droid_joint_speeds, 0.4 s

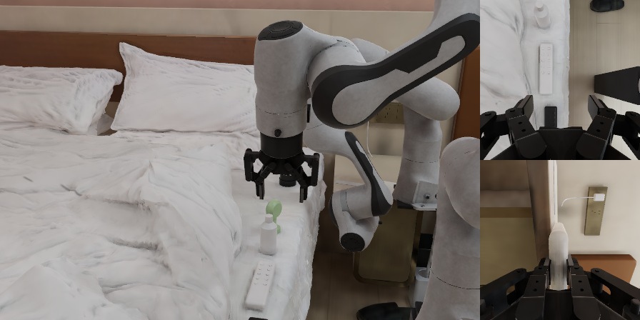R joints 15 62 17 -139 -51 90 70, 119 -394 10, -22 -97 0, 0 0 100, 16. L joints -1 -35 12 -152 -9 115 58, 347 354 335, 0 -27 -96, -100 -1 0, 68. Camera 238 1247 734, 20 -92 -34, -98 -21 0

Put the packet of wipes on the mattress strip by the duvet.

[-0.01, -0.06, 0.02, -0.02, 0.02, -0.02, -0.03, 1.00, 0.00, 0.00, 0.00, 0.00, 0.00, 0.00, 0.00, 0.20]
